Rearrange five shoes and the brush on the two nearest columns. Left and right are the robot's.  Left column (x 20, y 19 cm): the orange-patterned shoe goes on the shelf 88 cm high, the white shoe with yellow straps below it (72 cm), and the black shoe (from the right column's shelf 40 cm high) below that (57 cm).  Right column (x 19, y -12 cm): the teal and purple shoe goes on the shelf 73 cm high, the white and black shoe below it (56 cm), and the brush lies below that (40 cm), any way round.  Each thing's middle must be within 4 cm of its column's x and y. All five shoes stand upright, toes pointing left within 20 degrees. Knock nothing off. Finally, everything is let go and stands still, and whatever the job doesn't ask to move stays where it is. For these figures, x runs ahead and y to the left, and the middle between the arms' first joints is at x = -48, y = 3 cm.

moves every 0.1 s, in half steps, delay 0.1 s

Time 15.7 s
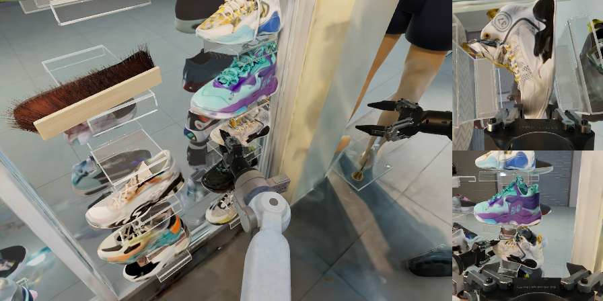C545 R580603385421529553556502583104e687611272 L497635403464505593489599490035e510627244

L542494496
L544496477498500503490
L541500461499502502490
L543500455500504500490e519522454
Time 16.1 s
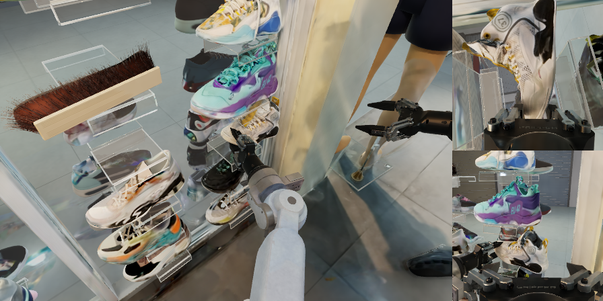C545 R580603385421529553556502583104e687611272 L505634402463506593486598488035e511627244

L542500452500504500490e526526447
L542502449500504497490
L542500446501504498490
L546498444500504500490
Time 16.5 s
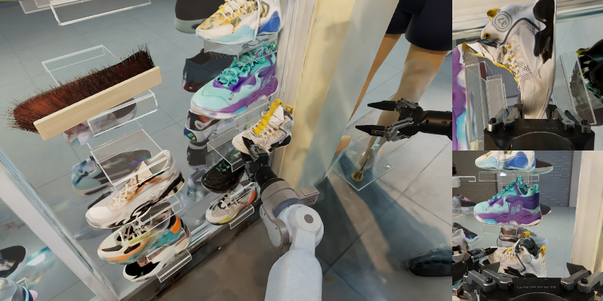C545 R580603385421529553556502583104e687611272 L513634392466506594485598488035e514631235

L534492440e526518437
L515482439e529518432
L473466428
L448452422500498500490
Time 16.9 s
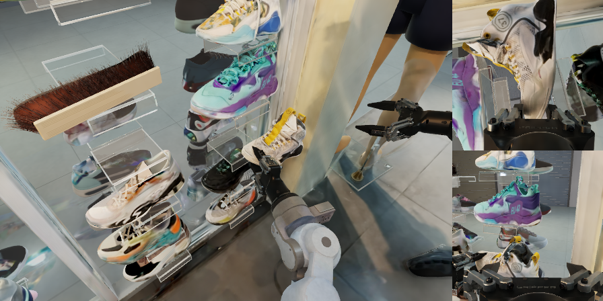C545 R580603385421529553556502583104e687611272 L517632381468507594485598487035e516634223

L426434419500496503490e486494418
L423430419502494501490e498494417
L412430414502492501490
L411430415500494503490
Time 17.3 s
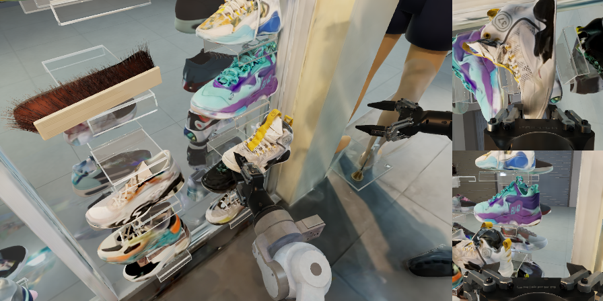C545 R580603385421529553556502583104e687611272 L503621365465507593484598486035e513632207

L412426416500494503490e481476424
L414424415502494501490e490474426
L410428413500492500490
L408428413499492502490
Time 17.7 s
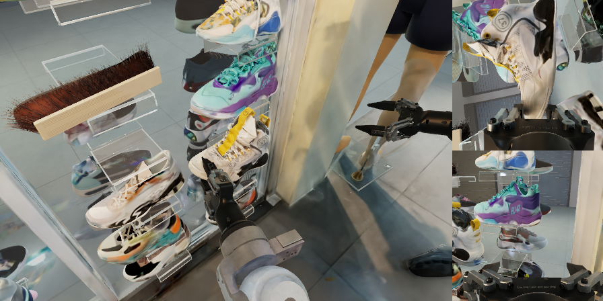C545 R580603385421529553556502583104e687611272 L485608348461508592484598485035e507626192

L422432424500494503490
L429440431499496504490
L449460451
L461470465500496503490e497480470
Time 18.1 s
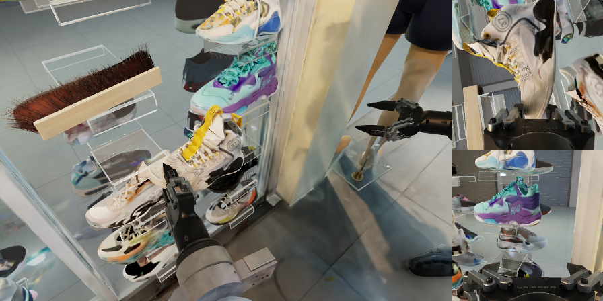C545 R580603385421529553556502583104e687611272 L470597334458508591483597484035e501617180

L485488484e504496488
L495496494
hold
hold
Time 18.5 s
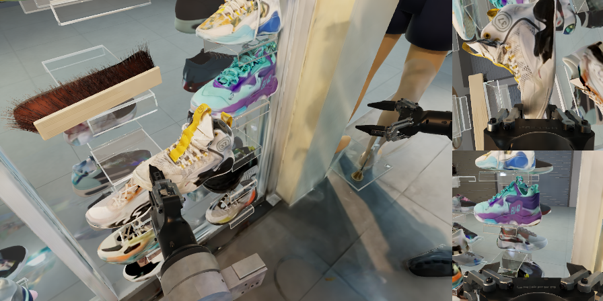C545 R580603385421529553556502583104e687611272 L467594331457507590483597484035e500615178

hold
L485496511494500505490
L471490523489498512490
L455486541493498510490
L452492556
L450498558
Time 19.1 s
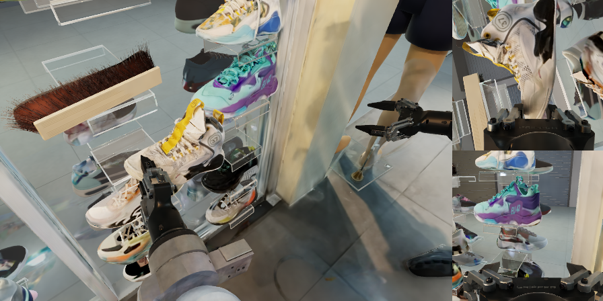C545 R580603385421529553556502583104e687611272 L461593337456510589478595479035e495615184

L454500553
L459502549
L458502548
L459500547
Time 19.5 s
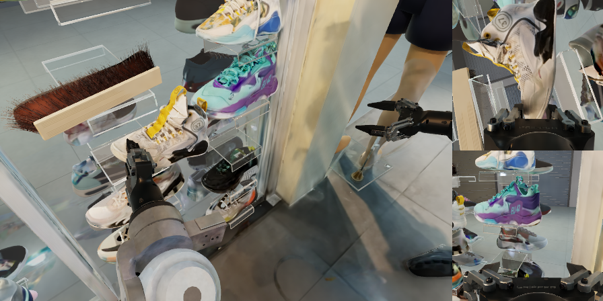C545 R580603385421529553556502583104e687611272 L453593347456510589478595479035e491617195

L458500544
L459504529505500496490
L458508517507500493490
L458514494507498490490
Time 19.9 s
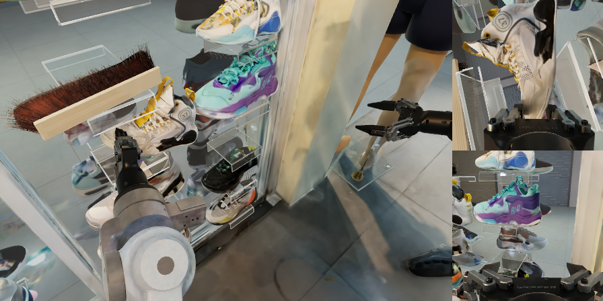C545 R580603385421529553556502583104e687611272 L446593354457509590479596481035e490618202

L458514479511498488490
L461516472511500488490
L461522469508498489490
L462520470511498485490
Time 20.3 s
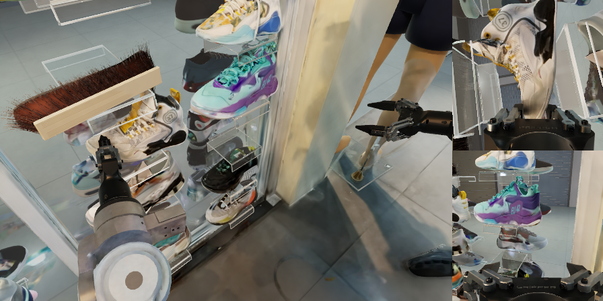C545 R580603385421529553556502583104e687611272 L440595352458506590486598487035e491618200

L466522473515500483490
L469530478516498482490
L474536481515498479490
L485532489512500484490
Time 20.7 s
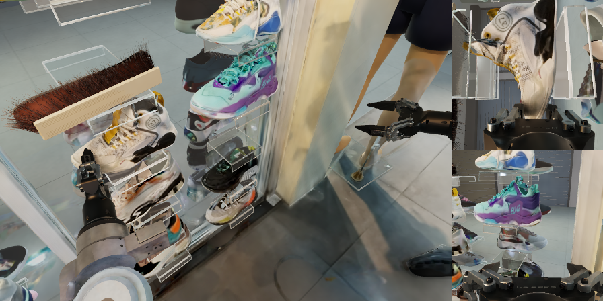C545 R580603385421529553556502583104e687611272 L433599346458501591499600498035e496621196

L489524492508498489490
L495514496505498494490
L498506499
hold
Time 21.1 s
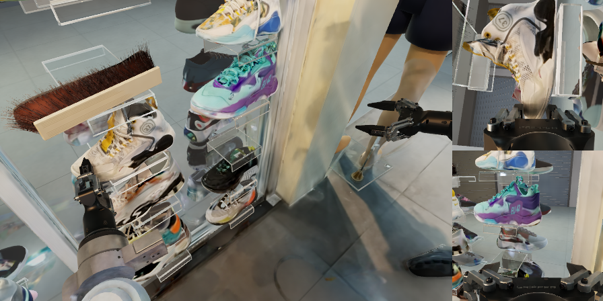C545 R580603385421529553556502583104e687611272 L432603345457499590506600503035e499623196

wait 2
L498500499500500500540
L498500499500500500540
L500502500500500500540
L502506501498502499529
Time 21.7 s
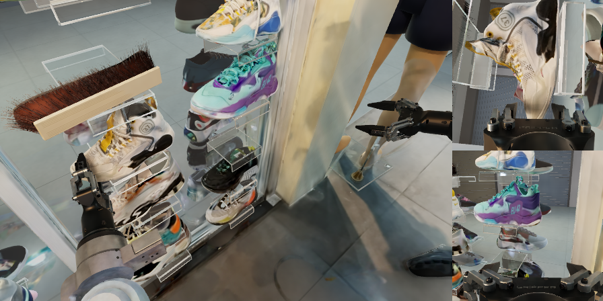C545 R580603385421529553556502583104e687611272 L431602345457498590506600504064e499623196

L502506501498502499515
L500506500500500500507
hold
L500504500
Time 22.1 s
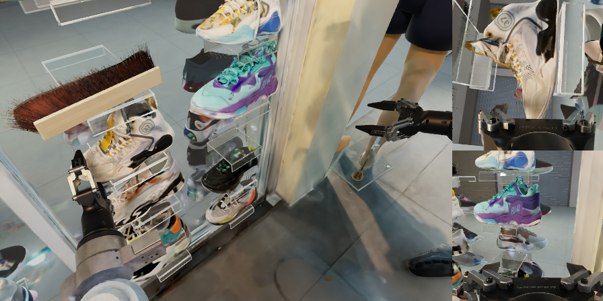C545 R580603385421529553556502583104e687611272 L431603345457498590506600504085e499623196

hold
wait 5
L510500480
L521500458
L534500426
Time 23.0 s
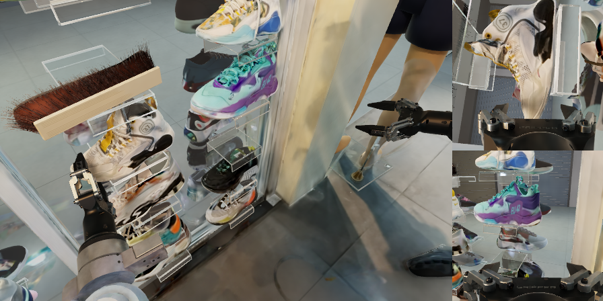C545 R580603385421529553556502583104e687611272 L432604342458499591506600504085e501622193

L543502403
L539526405499500502500
L532546419
L516584445496500502500
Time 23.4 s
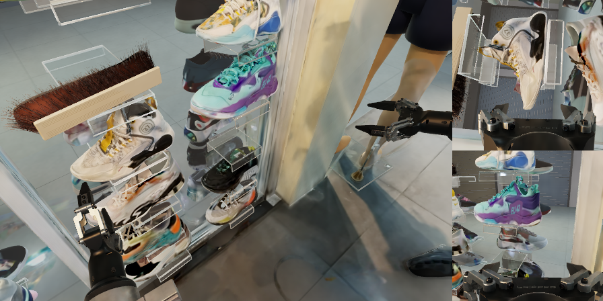C545 R580603385421529553556502583104e687611272 L439605327458498591505600505085e507619177

L503608462495500504500
L487632488495500504500
L477640508495500504500
L466616537
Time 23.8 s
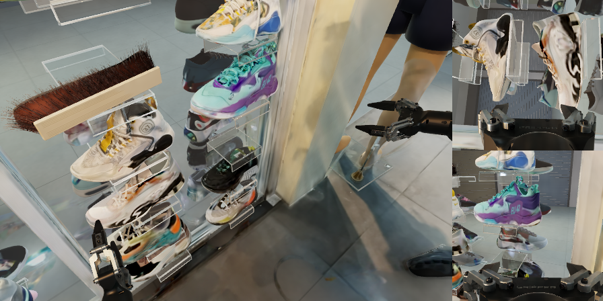C545 R580603385421529553556502583104e687611272 L441624320459498591502600503085e514619171

L458588554496500502500
L455544576
L452524586
L461504581
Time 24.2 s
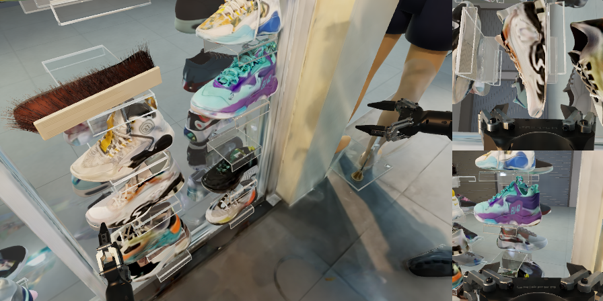C545 R580603385421529553556502583104e687611272 L433643332459500591500600500085e510625186

L467500565
L475498548
L479496539
L489498522
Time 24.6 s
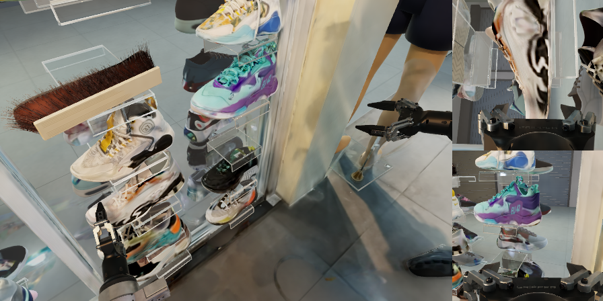C545 R580603385421529553556502583104e687611272 L427643344459499591500600501085e505627199

L496498509
hold
hold
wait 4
L497500500500500500463
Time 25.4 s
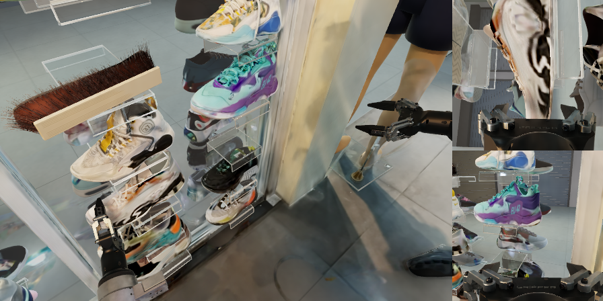C545 R580603385421529553556502583104e687611272 L426643346459499591500600501085e504627202

L496502502500500500463
L499500502500500500460
L502500501500500500460
L500498500500500500460
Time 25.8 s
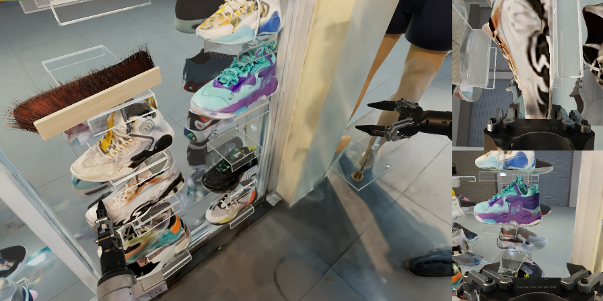C545 R580603385421529553556502583104e687611272 L426643346459500591500600501042e504627202

L500500500500500500465
L500498500500500500468
L500498500500500500468
L500498500500500500468
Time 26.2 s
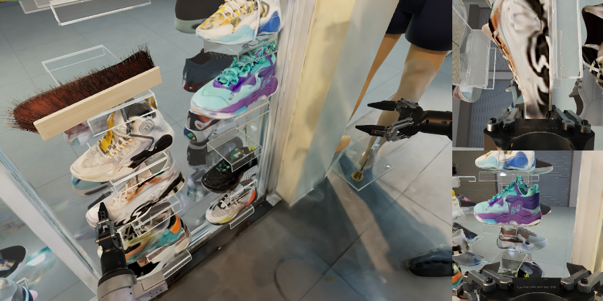C545 R580603385421529553556502583104e687611272 L426644346459500591500600500032e504627202

L506490492501500498490
L511482485502500497490
L521482471
L528484461
L537492453
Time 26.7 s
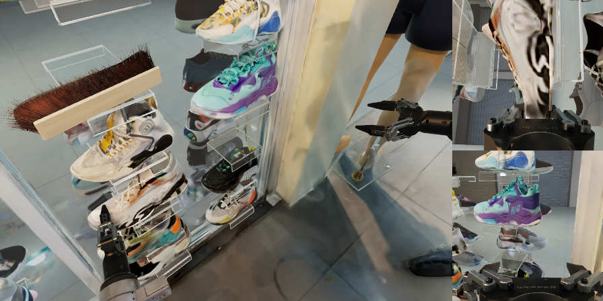C545 R580603385421529553556502583104e687611272 L429642342459500591502600500032e506627197

L539492449
L540490448504502501490
L542490446
L547494445
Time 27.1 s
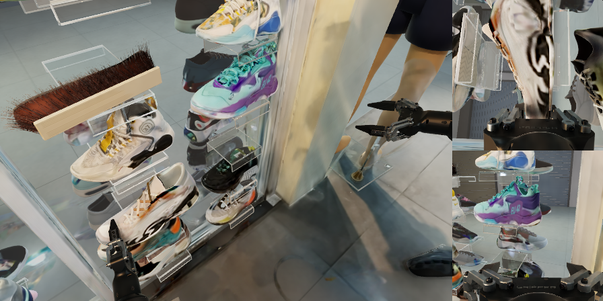C545 R580603385421529553556502583104e687611272 L438642332460500591502600501032e511625186

L553492444
L566490467500502500490
L577490489
L600488533502506501490
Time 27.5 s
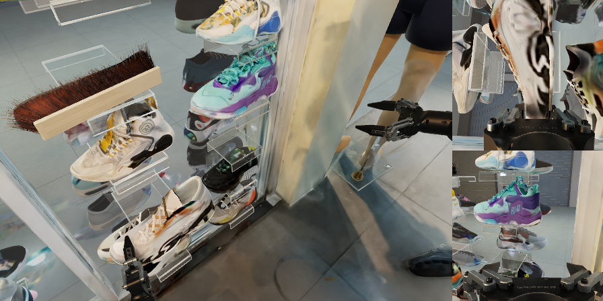C545 R580603385421529553556502583104e687611272 L449642323460500592502600501032e518623176

L617494563502506501490
L622490587502506501490
L619486594503506500490
L617484597503506500490
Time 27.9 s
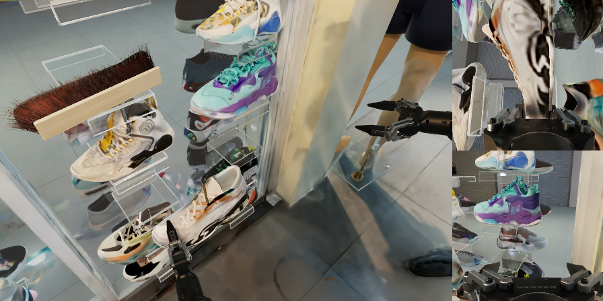C545 R580603385421529553556502583104e687611272 L471642335462501593501600500032e525627180

L617486597503506500490
L619486599503506500490
L617490597
L606492589502504501490e505520575
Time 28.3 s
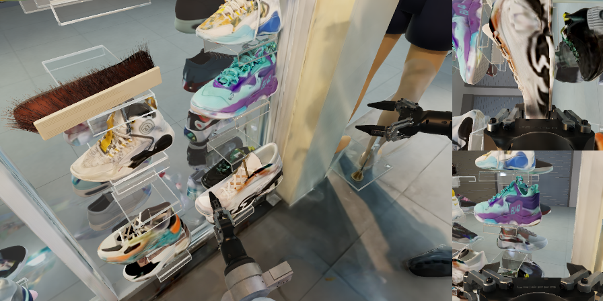C545 R580603385421529553556502583104e687611272 L491641352465500594501600500032e531633192

L596494582e490512572
L568494559500504503490
L554492544
L520496520
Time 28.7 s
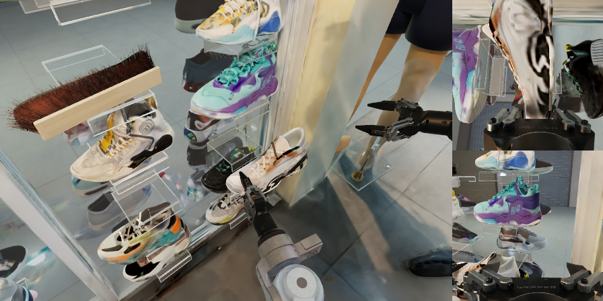C545 R580603385421529553556502583104e687611272 L510641368467500594500600500032e532637206

L509494509e487500508
L499494502e484498501
L500492503
L500492503
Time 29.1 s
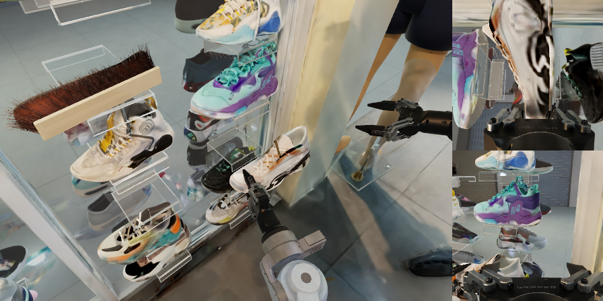C545 R580603385421529553556502583104e687611272 L512641369467500594500600500032e531637208

L499492502
L499494502
L499494502
hold
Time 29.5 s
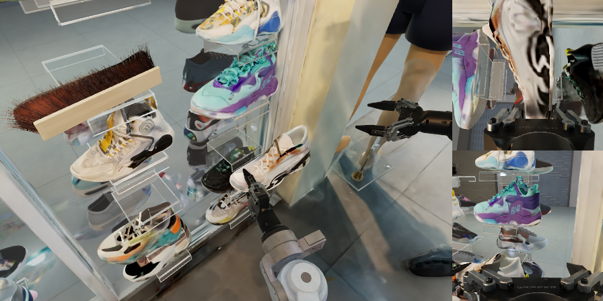C545 R580603385421529553556502583104e687611272 L512641370467500595500600500032e531637208

hold
hold
hold
L488502513
L474504528500496500490
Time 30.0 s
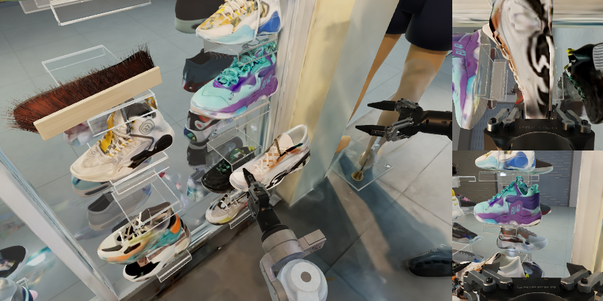C545 R580603385421529553556502583104e687611272 L512640370468499595500600501032e531637210

L456502547500494500490
L446502560501494498490e465496566
L445502559e456492564
L453500555500496503490
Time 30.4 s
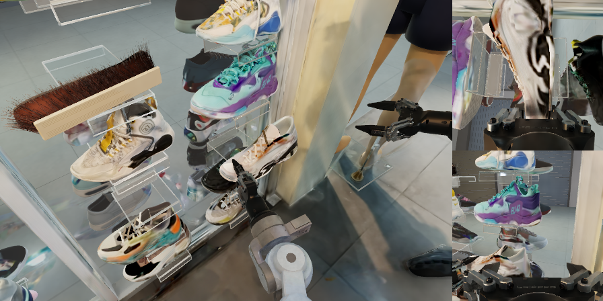C545 R580603385421529553556502583104e687611272 L504640380465499593501600501032e528637219

L461504551
L461502551
L454502546497496500490e461484551
L455502544e456480550
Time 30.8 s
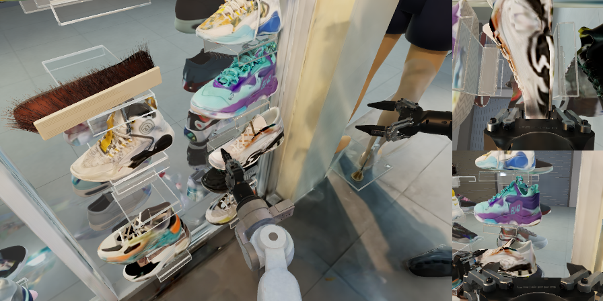C545 R580603385421529553556502583104e687611272 L497640389464499593500600502032e524635228

L469508539
L476518530
L487526515
L490524503e483492510
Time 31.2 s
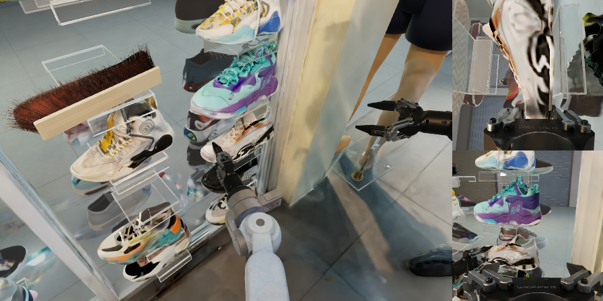C545 R580603385421529553556502583104e687611272 L491642396463499593500600501032e518632236

L496516499e482492504
L500508500
hold
hold
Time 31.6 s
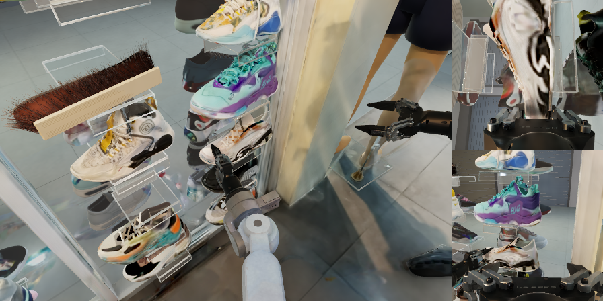C545 R580603385421529553556502583104e687611272 L490644397463500593500600501032e516631237

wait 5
L499500502500500500540
L500500500500500500540
L500502500500500500540
L501508498500500500529
L501508498498500499515
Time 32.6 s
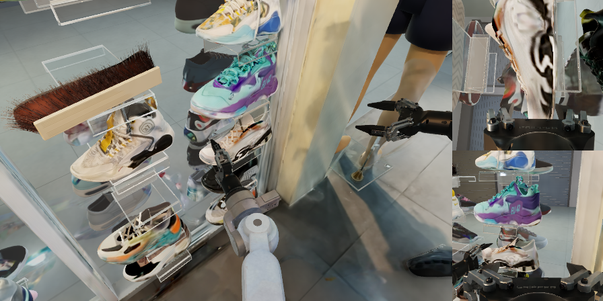C545 R580603385421529553556502583104e687611272 L490644397462498593500600502072e516631238

L501508498498500499507
hold
hold
hold
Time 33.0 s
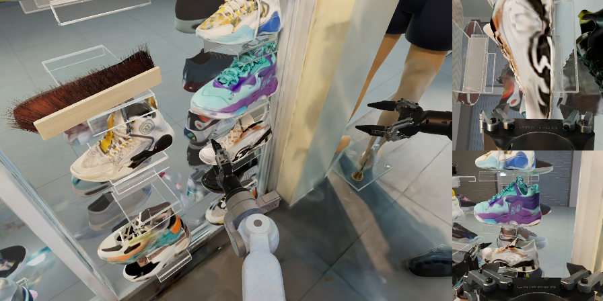C545 R580603385421529553556502583104e687611272 L490644397462499593500600501082e516631238

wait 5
L508500479
L517500460
L531504426
L545504404
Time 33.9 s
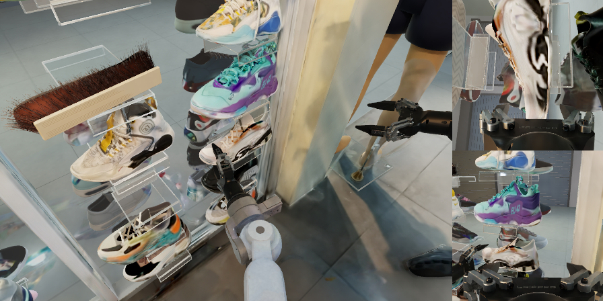C545 R580603385421529553556502583104e687611272 L491645391462499592500600501082e516633232

L545524404500504497520
L539540419499504494520
L521570444496506492515
L511594461495508489505
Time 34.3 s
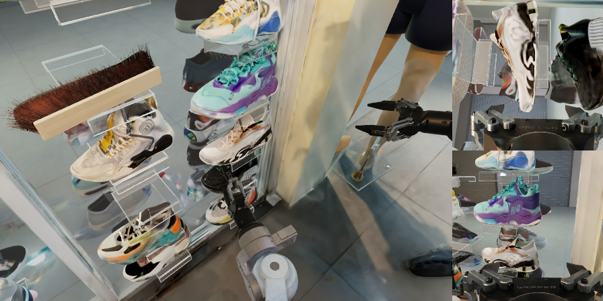C545 R580603385421529553556502583104e687611272 L499651374464500593503600501100e518634216

L491616489494506491500
L480628510493506490500
L471606543494504491500
L463582562494502495500e485492593
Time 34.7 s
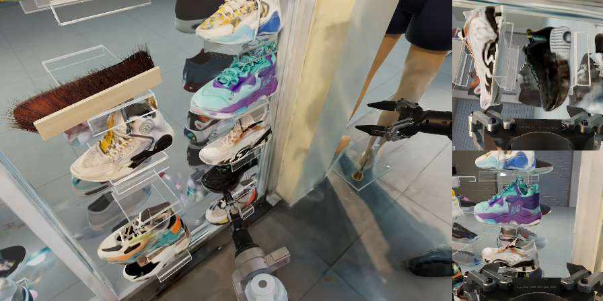C545 R580603385421529553556502583104e687611272 L498672373469506595511599498102e520635218

L463548582e481484607
L467528590
L474512580
L475510566
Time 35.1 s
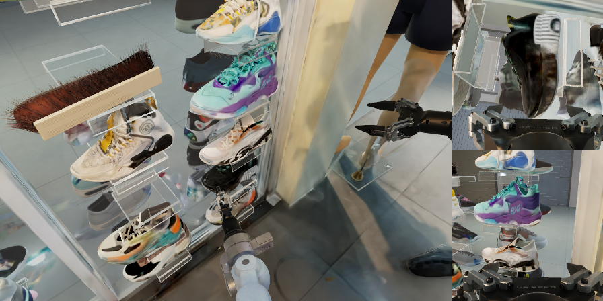C545 R580603385421529553556502583104e687611272 L492681389470508595513599496102e519632237

L477510545
L480504537e489474556
L489504519e486482532
L499500509
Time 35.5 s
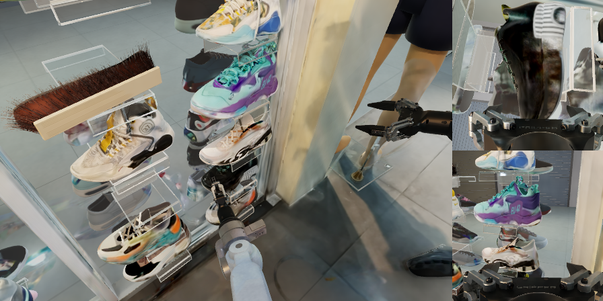C545 R580603385421529553556502583104e687611272 L489682398470508595513599496102e519628250

hold
hold
hold
L501498498500500500464
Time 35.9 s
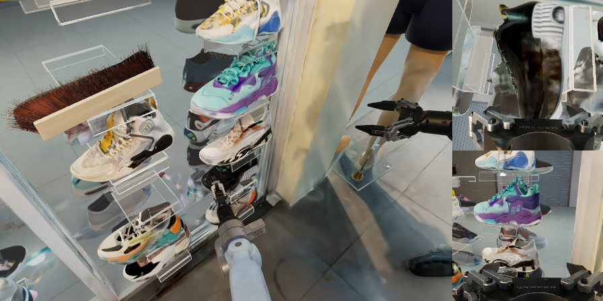C545 R580603385421529553556502583104e687611272 L489683398470508595512599495102e518627251

L505500494500500500464
L505502494500500500460
L504504495500500500460
L501500498500500500460
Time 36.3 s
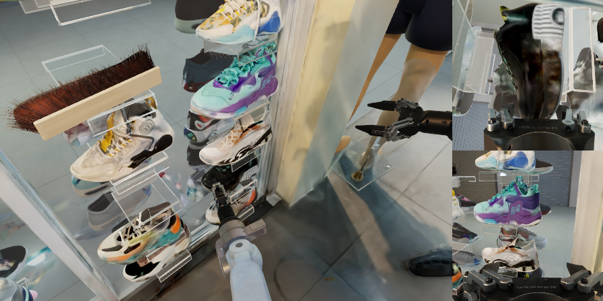C545 R580603385421529553556502583104e687611272 L489683398470508595512599495060e518628250

L500498500500500500460
L500498500500500500460
L500498500500500500460
L500498500500500500460
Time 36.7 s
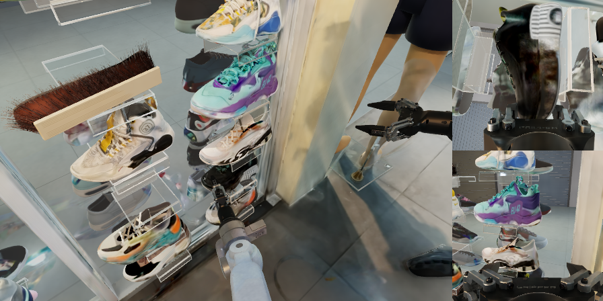C545 R580603385421529553556502583104e687611272 L489683397470508595512599495053e518628250

L502488497502500497490
L504478491505500494490
L516480477507500498490
L527484466509500501460e487508463
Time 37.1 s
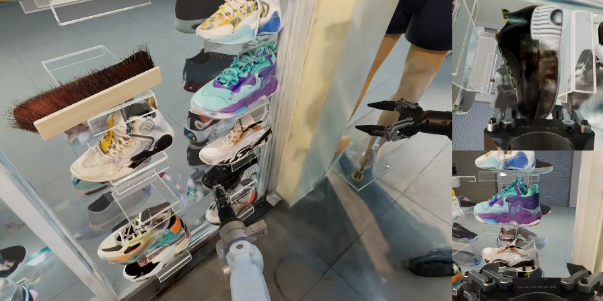C545 R580603385421529553556502583104e687611272 L490681396470508595514599496051e517629246

L539490459509502504460e490508463
L545492459510504507460
L547494455508502503490
L546496454504502501490
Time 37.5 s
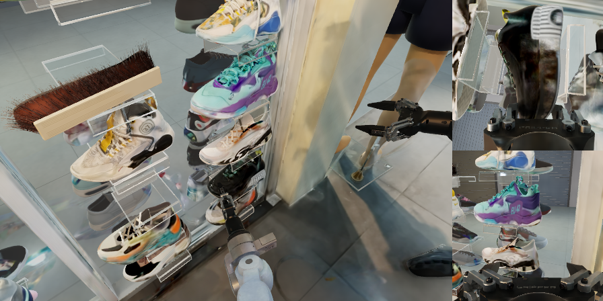C545 R580603385421529553556502583104e687611272 L496680387470501595511599502051e516631238

L542488446
L536480440e478502435
L521466424500502503490e462494416
L511450414499502504490
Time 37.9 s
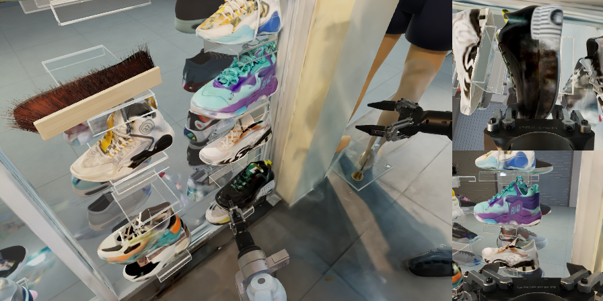C545 R580603385421529553556502583104e687611272 L502679375470501595510599502051e514632225

L484430407499498504490
L468416405499496504490
L447406410501494506490
L436404414501494506490
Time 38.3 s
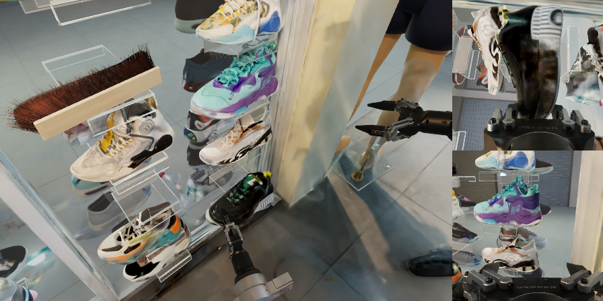C545 R580603385421529553556502583104e687611272 L497668355468503595506600499051e504627204

L431404418498492506490e467450402
L428404418498492506490e476446404
L428402418500492507490
L425406416497492508490
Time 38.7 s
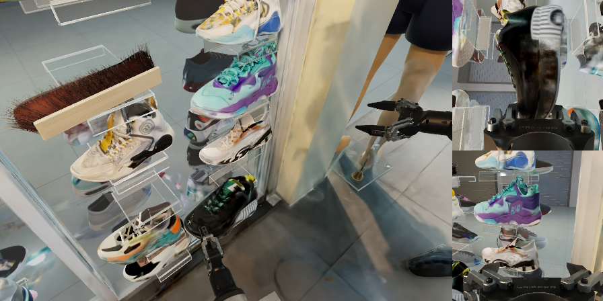C545 R580603385421529553556502583104e687611272 L482651338462504593502600496051e496616185

L435414426498494506490
L445420436499496504490e491438431
L461442455499496504490e505460449
L472458467
